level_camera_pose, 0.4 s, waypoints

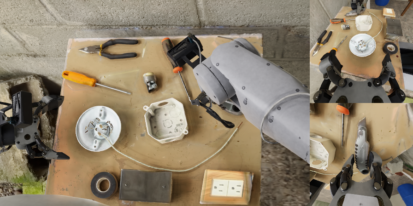R -46 933 323, -14 97 20, 81 0 59, 43. L -371 885 242, 91 40 14, 15 0 -99, 121. Camera 956, -19 93 30, 98 20 0
R489733331486597520581500559043 L407721310591540514515500401121

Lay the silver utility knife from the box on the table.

R489735331485597519580500560037 L407723310591540511512500401121
